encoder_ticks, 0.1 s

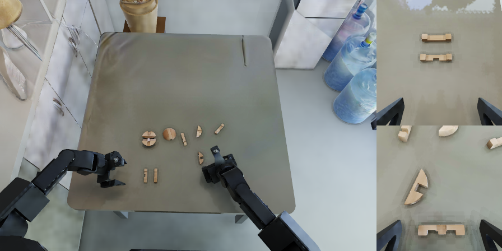R joints -26 33 46 -94 -40 -11 50, 479 -153 31, 57 30 -76, 48 -88 1, 87. L joints 50 -49 -66 78 45 -59 -25, 417 201 67, 3 -64 -77, -100 -5 0, 81. Camera 78 -49 1154, 45 0 -89, 3 -100 1
1756,2428,2574,977,1589,1917,2613,87,2612,1495,1299,2935,2556,1382,1761,81

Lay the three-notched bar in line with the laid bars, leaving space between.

1762,2424,2578,994,1587,1926,2597,88,2612,1495,1299,2935,2556,1382,1761,82
